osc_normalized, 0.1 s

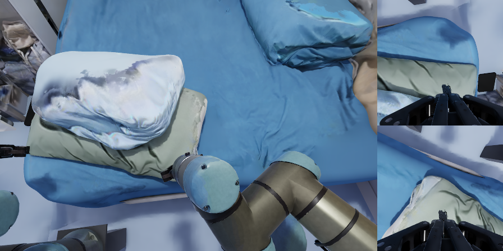R 217 -45 205, 33 11 -94, -32 95 0, 0. L 312 417 204, 35 -4 -94, 12 99 0, 0. Camera 84 -18 759, 43 -12 -89, -12 -99 7

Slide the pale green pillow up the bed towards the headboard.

[-0.015, 0.030, -0.021, -0.001, 0.003, 0.010, 1.00, -0.004, 0.005, -0.019, 0.001, 0.007, -0.007, 0.99]
